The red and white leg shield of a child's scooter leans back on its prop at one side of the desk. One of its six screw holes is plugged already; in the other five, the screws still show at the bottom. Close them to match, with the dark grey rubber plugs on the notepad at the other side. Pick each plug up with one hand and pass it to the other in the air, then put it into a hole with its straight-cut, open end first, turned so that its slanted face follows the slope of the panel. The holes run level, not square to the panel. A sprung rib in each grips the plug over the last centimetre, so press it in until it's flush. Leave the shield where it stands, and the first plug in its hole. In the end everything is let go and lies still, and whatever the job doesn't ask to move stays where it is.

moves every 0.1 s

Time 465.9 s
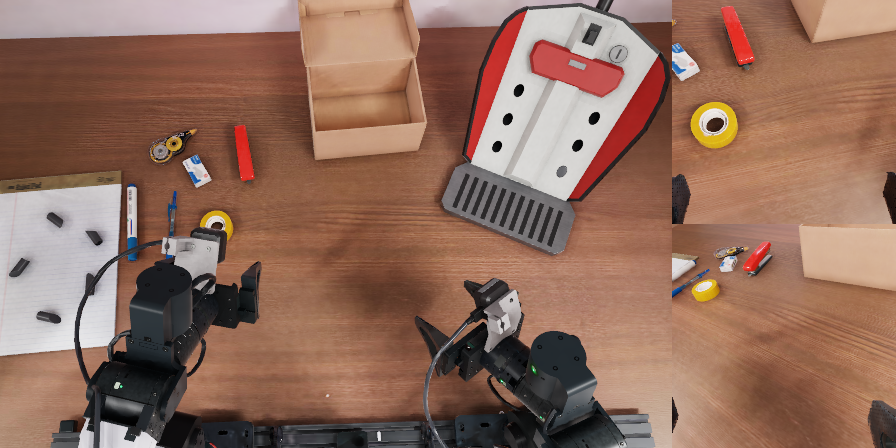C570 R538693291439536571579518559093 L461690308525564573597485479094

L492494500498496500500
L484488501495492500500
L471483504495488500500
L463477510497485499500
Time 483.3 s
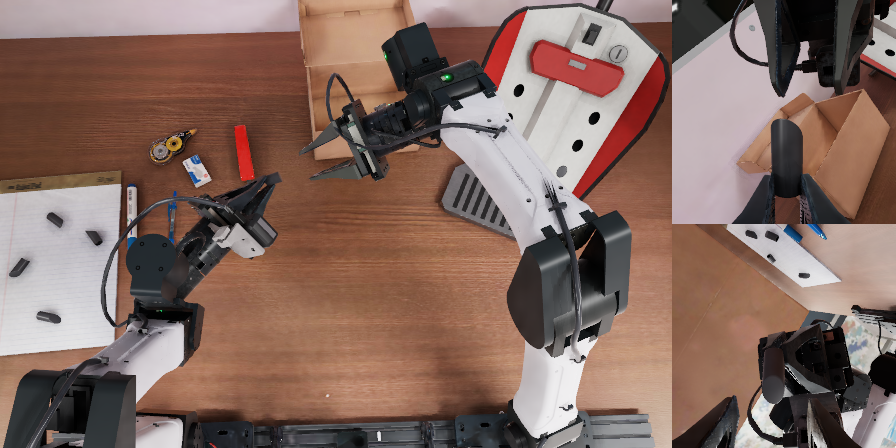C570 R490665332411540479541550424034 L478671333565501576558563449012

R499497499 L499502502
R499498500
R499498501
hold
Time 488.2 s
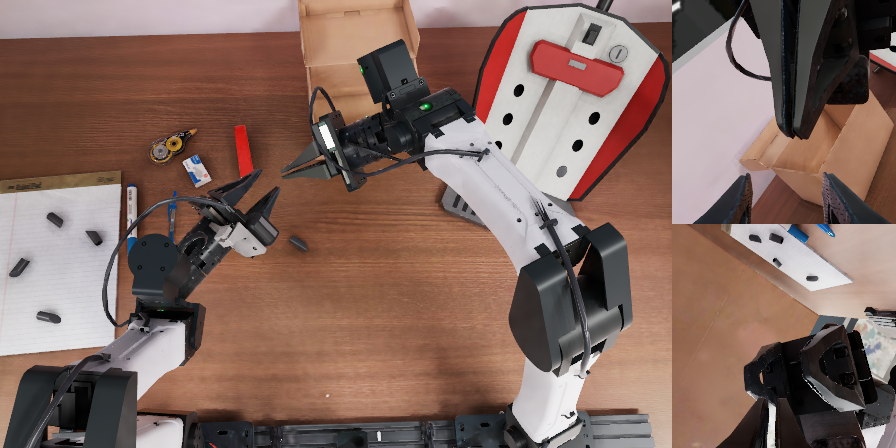C570 R482667330411541483537547420005 L478671334564501577559563450034

R505497501 L491501490
R514493503 L485502481
R521488506 L480502474
R531490508507501496500 L477504475496495497494
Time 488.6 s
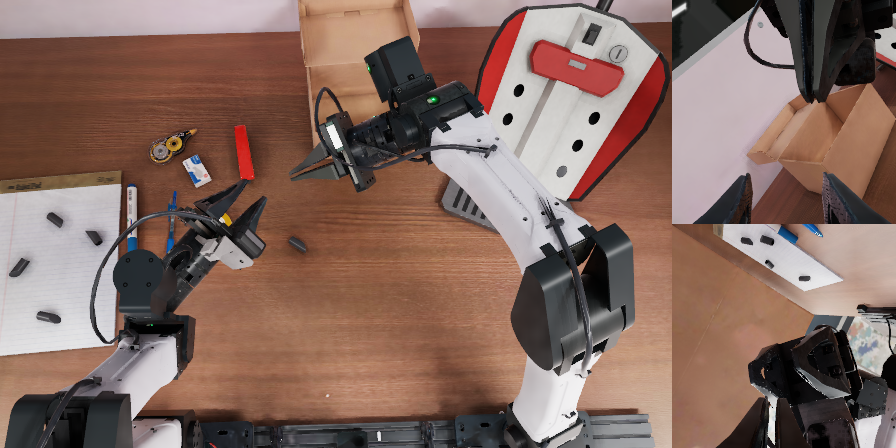C570 R487666329412544481539544419005 L472671329562500578560564452033

R538493508513501491500 L477508478491490493494
R541499506519501486500 L474510484489486490500
R543501507523500483500 L468511491488482489500
R544505506523500481500 L464513496487479488500
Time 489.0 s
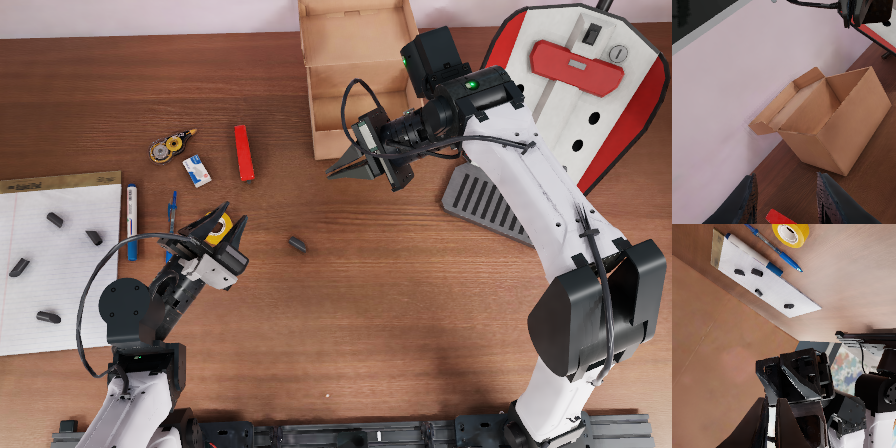C570 R499665329419558489545548424005 L465673323553504584569555453029

R546509507522501480500 L462513497487478488500
R547514506521501479500 L461513499488477488500
R549519503518502477500 L461514499488477488500
R550523502515502476500 L461516499488476488500
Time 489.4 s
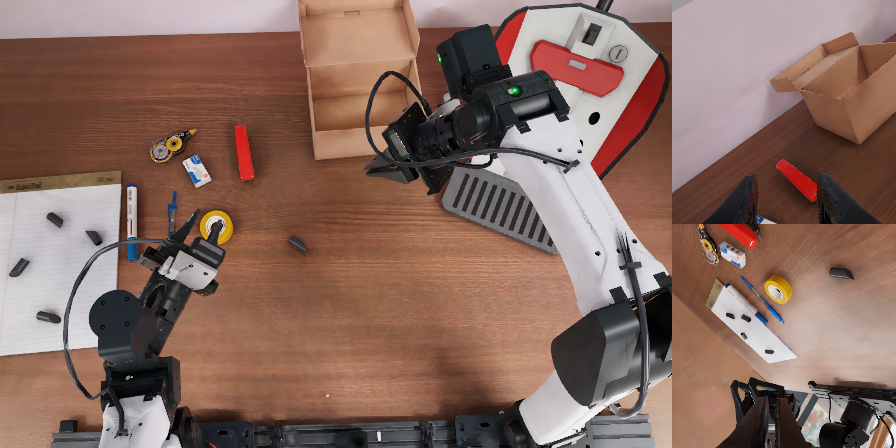C570 R512666330431573505554555436005 L455677322536511593583542463029

R551524502515503476500 L460516499488476488500
R551524502515503476500 L460517499488476488500
R551523502515503476500 L460516499489476488500
R551522503515503476500 L460514500489476488500
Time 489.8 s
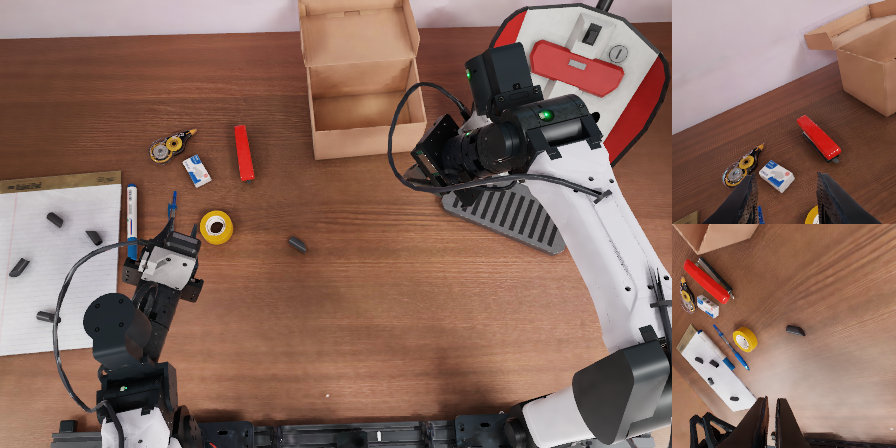C570 R526671330449584519564552444005 L444683320517522596593529477029

R552523503515504476500 L460511500490476489500
R552523503515504475500 L460507501491476489500
R553523503514504475500 L460501503493476490500
R553523503513504475500 L460500504493476490500
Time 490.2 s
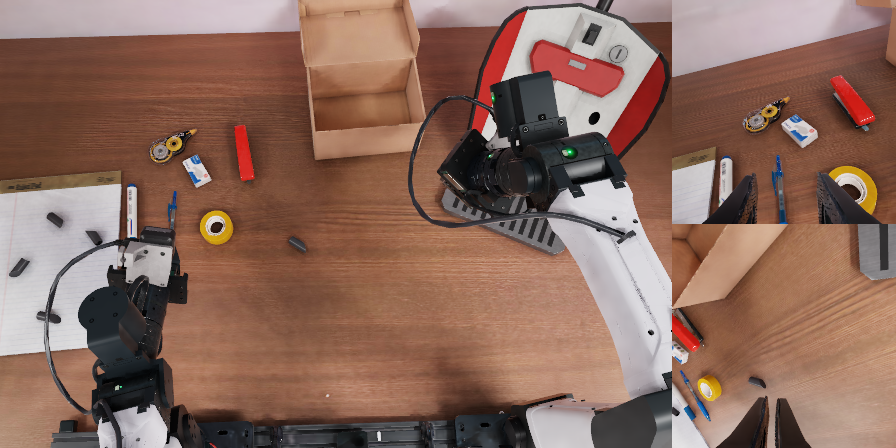C570 R539676331467587537573548451005 L434690319500534594598517494029

R554523502513504475500 L460503503492476490500
R553523501513504475500 L460505502492476490500
R553523500513504475500 L460505502492475491500
R553523500512504475500 L461506503492475491500
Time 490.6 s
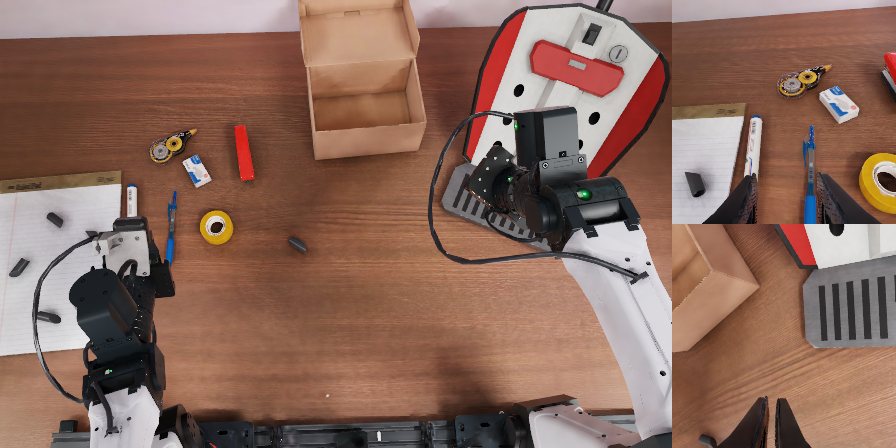C570 R553680332487583554581540458005 L425695319485547587599508513029

R553524500511505475500 L461506503492475491500
R553524500511505475500 L461507502492475491500
R552525499510505475500 L461507502493475491500
R552526498509505475500 L462508502492475491500
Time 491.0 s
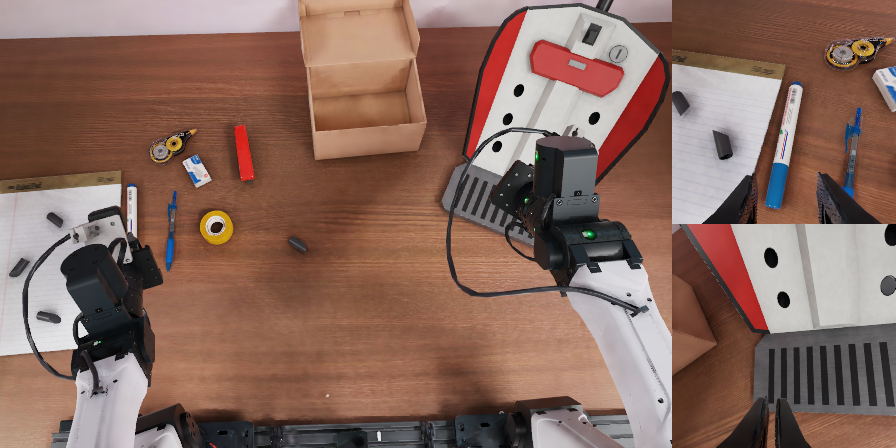C570 R568685336507572569587530461005 L416702318473561575594501533029

R551526498509505475500 L463508502493475492500
R549528498508504475500 L465510503493475492500
R546529498507504476500 L467511502493476492500
R533526495502503482500 L474505502496481495500
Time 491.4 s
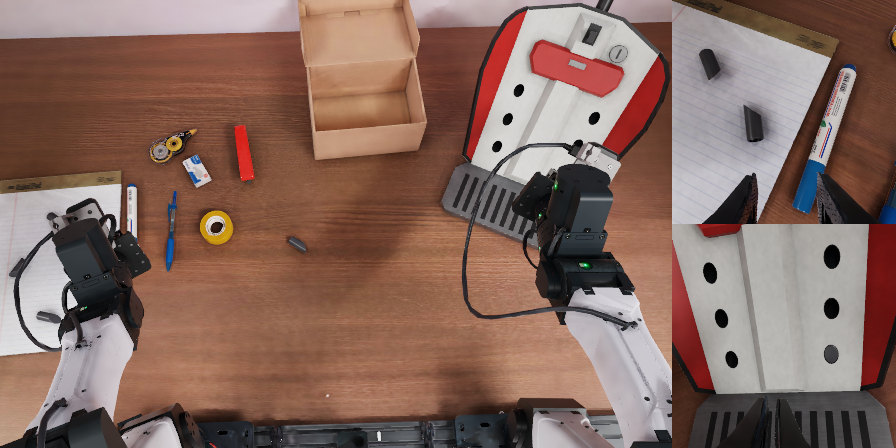C570 R582689339524554581591517462005 L408708318465572560586498552029

R527529497496503488500 L477504503499486498500
R523529501495502493500 L479506503500489499500
R522529503495502496500 L480509503500491500500
R517529501495501498500 L482506504501493500500
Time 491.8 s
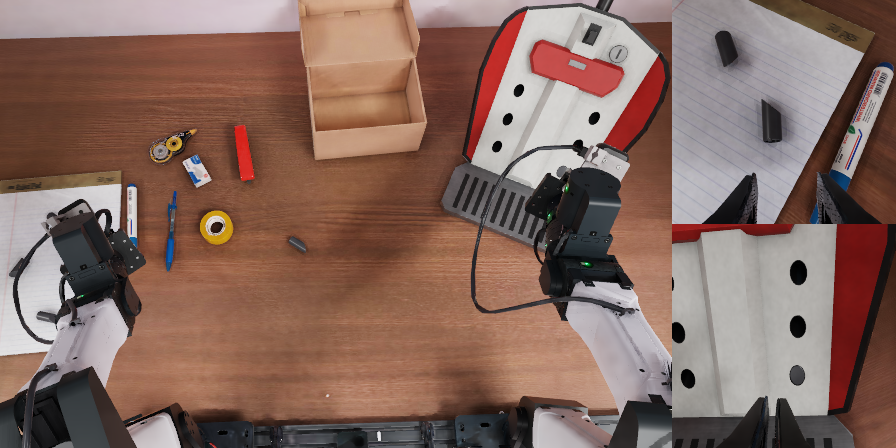C570 R589692341531551581591510459005 L404713319463574556581497558029

R509525499495500499500 L486500504501494501500
R505523499495500500500 L488500504501495501500
R504522500496500501500 L488499507502496502500
R505521502497500501500 L488500507502496502500
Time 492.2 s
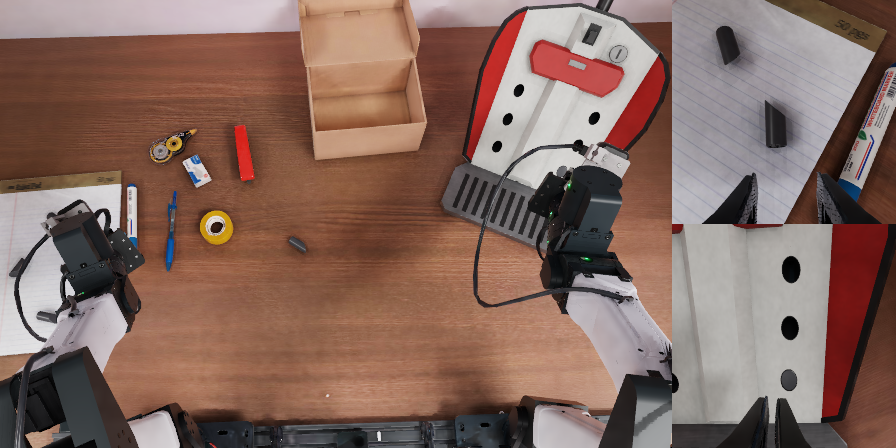C570 R591695343531551580591508459005 L403716319462575555580497559029

R505519502497500501500 L488500505501496502500
R504518502497500501500 L488500504501496502500
R505517503497500502500 L487501505502496502500
R505515503497500502500 L487500504502496502500
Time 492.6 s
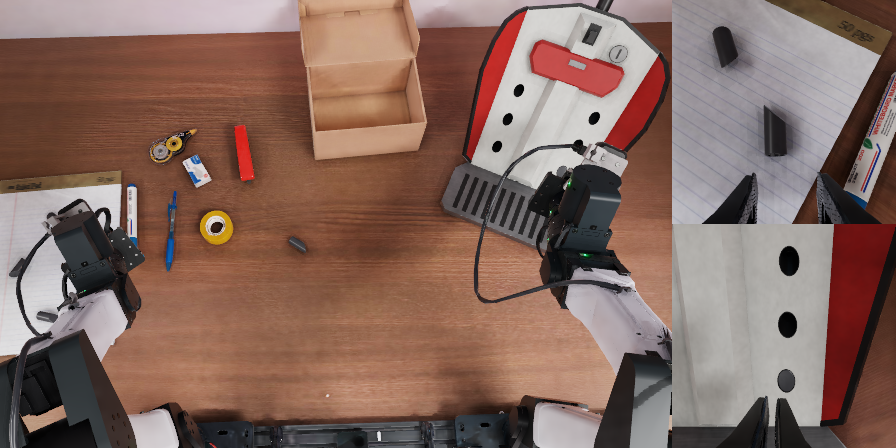C570 R592698344531553579591507460005 L402717321462574555580497560029

R504511502 L489499502501497501500
R502507503 L491497501500497501500
R502505503 L492496502
R502505502 L493496502
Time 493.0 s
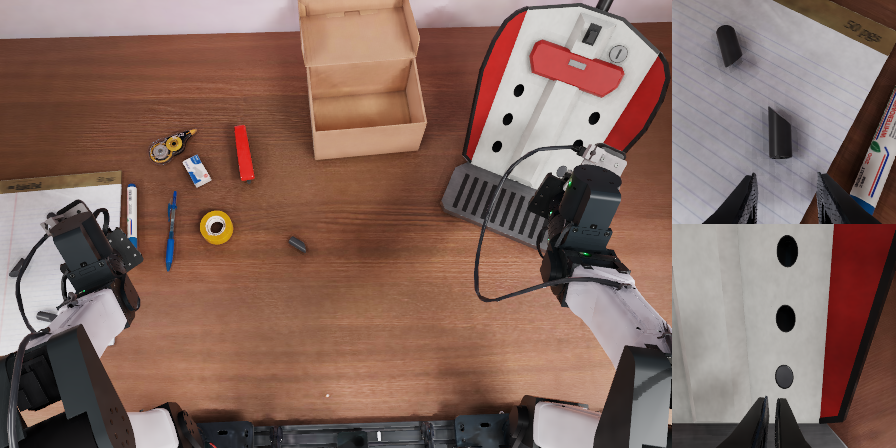C570 R592700344531554579591507460005 L401718321461574555580497560029

R502505502 L493496502
R502504502 L494497501
R502504502 L495498500
R502502501 L497500499
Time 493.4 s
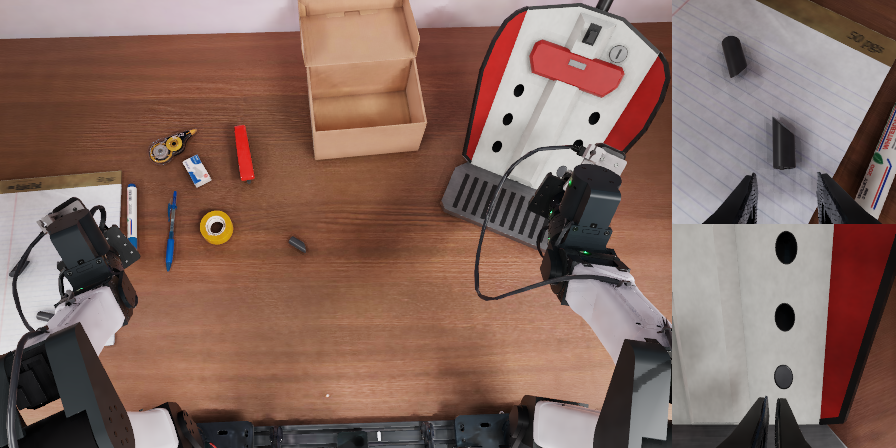C570 R593701344530554578591507460005 L400717321460573555579497561029

hold
hold
hold
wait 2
L499505502
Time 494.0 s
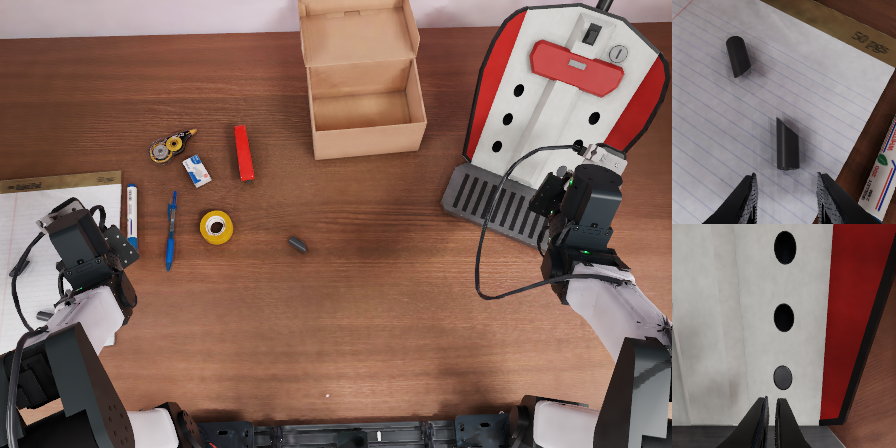C570 R593701344530554578591507460005 L400717321460574554579498562029

L498510504
L497513506
L496510506501499500500
L497508505
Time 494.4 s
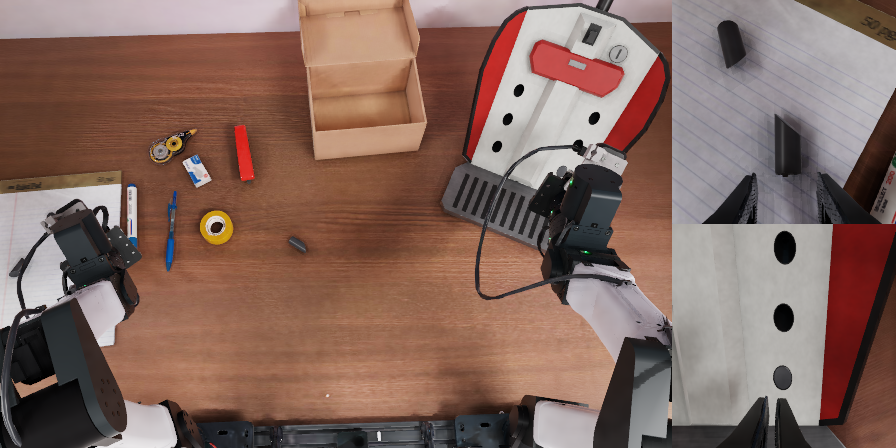C570 R593701344530554578591507460005 L399722322460575553578498562029

L498503504
L498502504
L497503505
L497504505
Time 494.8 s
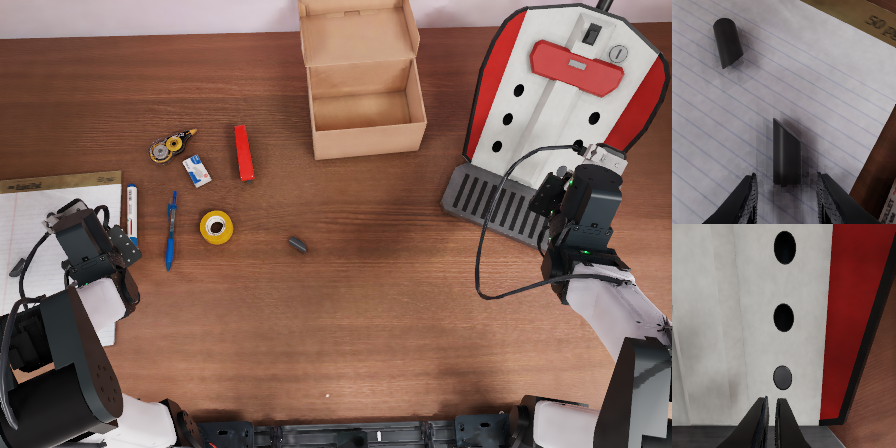C570 R593701344530554578591507460005 L398724323460574553578498563029

L497504503
L498503503
L499501503
L500500503
